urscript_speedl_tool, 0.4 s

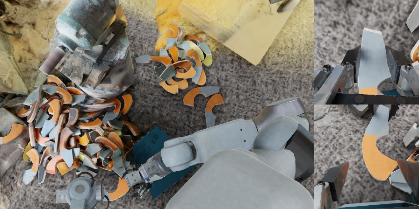R -109 1277 59, -57 76 -29, -45 0 89, 70. L -235 1329 28, -6 100 -1, -7 0 100, 33. Camera 1448, 0 96 28, 100 0 0

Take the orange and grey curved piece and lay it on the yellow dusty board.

speedl(in_tool([0.002, -0.003, 0.021, 0.01, 0.00, -0.03]), a=5) # right
rq_move(82) # right
speedl(in_tool([-0.030, 0.004, -0.009, -0.01, -0.01, -0.09]), a=5) # left
rq_move(255) # left
